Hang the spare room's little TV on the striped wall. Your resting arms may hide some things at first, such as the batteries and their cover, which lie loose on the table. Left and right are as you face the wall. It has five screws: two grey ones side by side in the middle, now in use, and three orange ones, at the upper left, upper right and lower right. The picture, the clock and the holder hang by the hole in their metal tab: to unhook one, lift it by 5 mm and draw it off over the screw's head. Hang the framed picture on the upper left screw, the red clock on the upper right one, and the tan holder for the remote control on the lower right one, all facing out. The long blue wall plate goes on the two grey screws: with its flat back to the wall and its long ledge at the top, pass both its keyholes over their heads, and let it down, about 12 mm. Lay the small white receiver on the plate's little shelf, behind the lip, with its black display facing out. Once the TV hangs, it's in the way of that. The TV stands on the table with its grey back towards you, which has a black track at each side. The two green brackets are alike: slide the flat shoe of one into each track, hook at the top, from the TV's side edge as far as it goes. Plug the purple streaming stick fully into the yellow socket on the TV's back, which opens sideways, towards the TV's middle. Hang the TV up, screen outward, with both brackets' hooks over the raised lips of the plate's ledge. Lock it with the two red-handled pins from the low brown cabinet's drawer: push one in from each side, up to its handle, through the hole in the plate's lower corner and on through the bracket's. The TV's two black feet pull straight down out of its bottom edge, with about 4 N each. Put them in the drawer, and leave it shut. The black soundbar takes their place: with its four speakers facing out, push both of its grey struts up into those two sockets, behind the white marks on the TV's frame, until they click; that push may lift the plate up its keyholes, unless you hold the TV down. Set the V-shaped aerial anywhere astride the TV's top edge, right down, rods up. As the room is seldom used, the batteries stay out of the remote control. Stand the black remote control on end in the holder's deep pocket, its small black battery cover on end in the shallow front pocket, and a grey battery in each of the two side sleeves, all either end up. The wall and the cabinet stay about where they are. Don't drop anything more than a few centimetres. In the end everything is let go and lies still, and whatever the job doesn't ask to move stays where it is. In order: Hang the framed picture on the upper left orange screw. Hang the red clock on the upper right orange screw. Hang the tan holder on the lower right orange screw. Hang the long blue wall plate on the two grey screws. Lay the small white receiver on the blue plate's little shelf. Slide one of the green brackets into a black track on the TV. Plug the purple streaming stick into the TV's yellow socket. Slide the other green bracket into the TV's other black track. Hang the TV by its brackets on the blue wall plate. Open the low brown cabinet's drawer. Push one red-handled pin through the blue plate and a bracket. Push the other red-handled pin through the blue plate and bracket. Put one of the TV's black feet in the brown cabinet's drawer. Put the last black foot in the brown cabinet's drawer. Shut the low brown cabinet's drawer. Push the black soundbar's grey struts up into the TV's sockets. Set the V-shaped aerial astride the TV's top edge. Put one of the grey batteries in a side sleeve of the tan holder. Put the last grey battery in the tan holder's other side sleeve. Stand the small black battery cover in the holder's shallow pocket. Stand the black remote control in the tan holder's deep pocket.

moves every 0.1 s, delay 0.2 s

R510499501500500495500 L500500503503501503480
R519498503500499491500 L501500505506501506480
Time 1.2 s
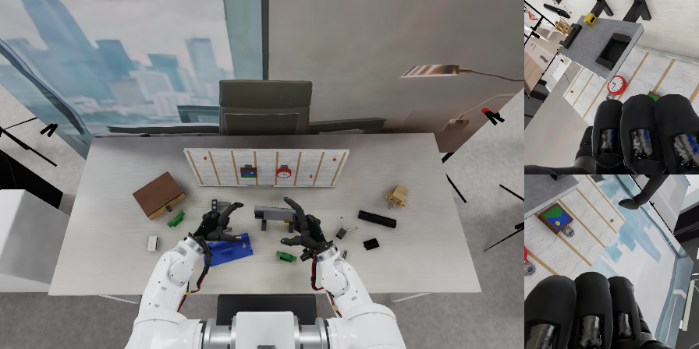C563 R516743331401494511489514402097e583741218 L477763337596527498502500600092e412741225

R528496504500499487500 L502499509510502509494
R532496504499498484500 L503499510512503511500
R534496504500498483500 L502498512513503512500
R534496504500498482500 L502498512513504512500
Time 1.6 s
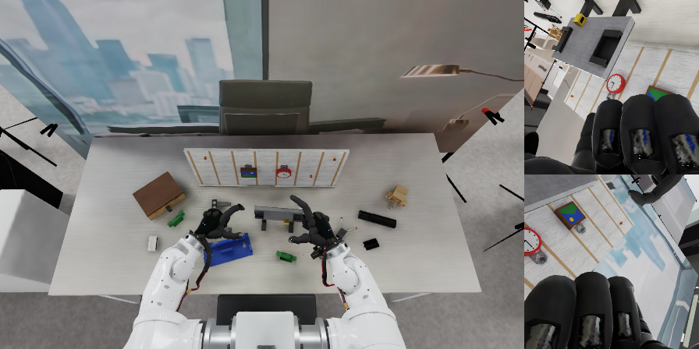C563 R526742332401511509493514401097e592736218 L478764340592540500505487599072e412741227

R535496504500498482500 L503498512514504512500
R535495504500498483500 L503499513514503512500
R532496504500499484500 L503499512513503512500
R530497504500499485500 L502499512513504512500
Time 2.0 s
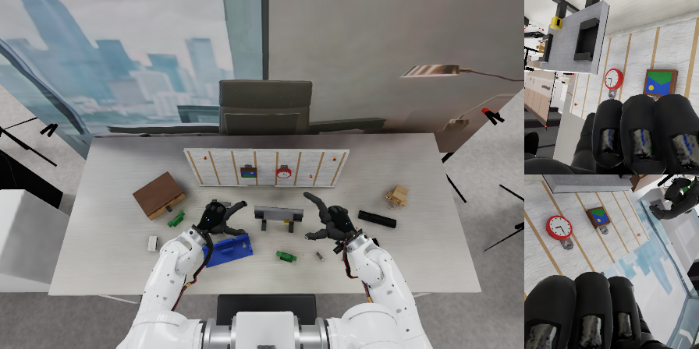C563 R538741334405532507498515401097e602729220 L478764344584554505513471595072e411742232

R524498503499499488500 L502499512514504513500
R520498502500498490500 L503499512514503513500
R510499501500499494500 L503498513513503512500
R504500501 L502499513513503512500
